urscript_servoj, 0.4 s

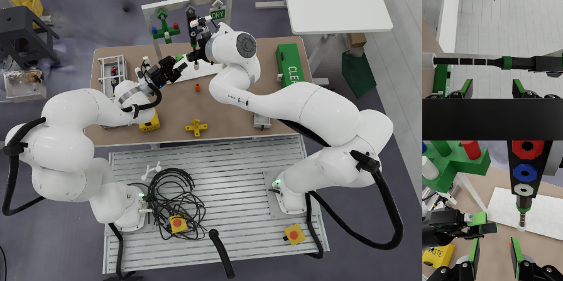R joints 23 -14 19 -124 8 156 13, 487 17 329, 55 46 -70, 47 -86 -20, 45. L joints -70 -7 50 -143 -135 115 62, 528 72 244, 51 -85 16, -1 17 98, 60. Camera -182 3 1127, 34 -2 -94, -9 -100 -1
servoj([0.3927, -0.2365, 0.3229, -2.1720, 0.1393, 2.7309, 0.2342]) # right
rq_move(124) # right
servoj([-1.2152, -0.1210, 0.8686, -2.4987, -2.3635, 2.0086, 1.0766]) # left
rq_move(82) # left

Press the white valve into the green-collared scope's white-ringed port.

servoj([0.2248, -0.2114, 0.5412, -2.0622, -0.2638, 2.6728, 0.6729]) # right
rq_move(138) # right
servoj([-1.2506, -0.1212, 0.9068, -2.4964, -2.3536, 2.0017, 0.3977]) # left
rq_move(81) # left
